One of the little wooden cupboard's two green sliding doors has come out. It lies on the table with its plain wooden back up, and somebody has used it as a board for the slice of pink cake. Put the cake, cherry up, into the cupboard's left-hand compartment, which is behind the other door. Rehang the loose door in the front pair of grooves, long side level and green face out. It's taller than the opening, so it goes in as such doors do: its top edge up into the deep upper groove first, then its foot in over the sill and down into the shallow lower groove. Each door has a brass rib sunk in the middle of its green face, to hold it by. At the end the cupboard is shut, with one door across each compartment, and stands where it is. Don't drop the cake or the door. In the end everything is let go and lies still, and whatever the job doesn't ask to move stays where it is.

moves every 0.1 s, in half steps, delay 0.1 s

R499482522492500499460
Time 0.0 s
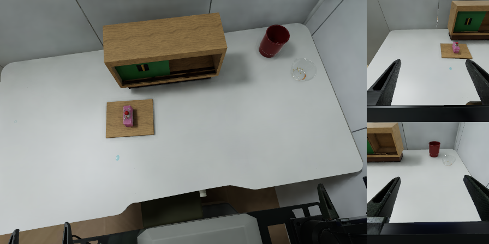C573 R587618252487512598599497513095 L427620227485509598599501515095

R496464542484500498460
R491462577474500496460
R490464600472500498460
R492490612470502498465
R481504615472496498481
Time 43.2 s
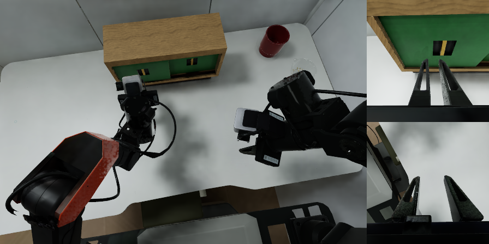C573 R534624274458590508523503597035 L467642320486528595599503514015

L546430436503522494500
L533460464503514494500
L527484482500510498500
L525496492500508498500
L525500494498508498500
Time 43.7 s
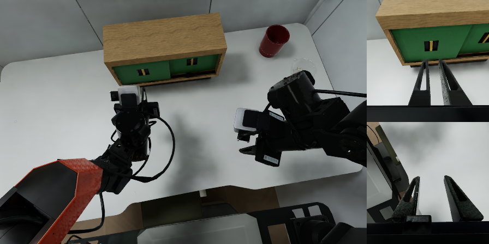C573 R534624274458590508523503597035 L470631311494527596600501506015

L525502494498508498500
L525500494500508498500
L519500495500506498500
L510500497
L504500499
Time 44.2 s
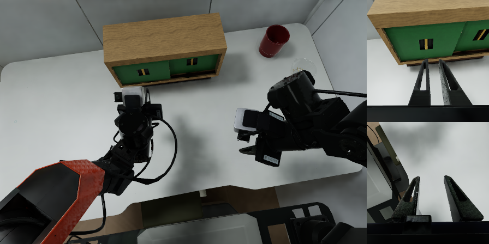C573 R534624274458590508523503597035 L473632310498528596600501502015

hold
hold
hold
hold
hold
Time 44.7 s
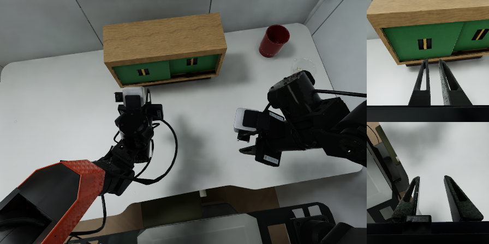C573 R534624274458590508523503597035 L473632310498528596600500502015

hold
hold
hold
hold
hold
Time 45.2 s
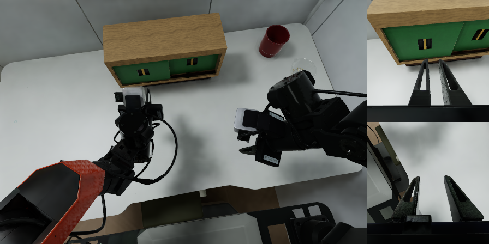C573 R534624274458590508523503597035 L473632310498528596600500502015

hold
hold
hold
hold
hold
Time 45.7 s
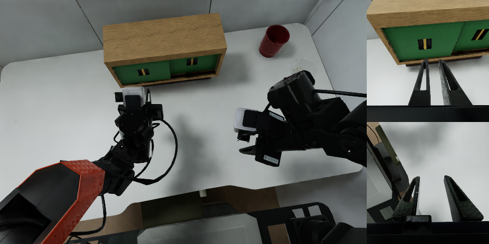C573 R534624274458590508523503597035 L473632310498528596600500502015

done
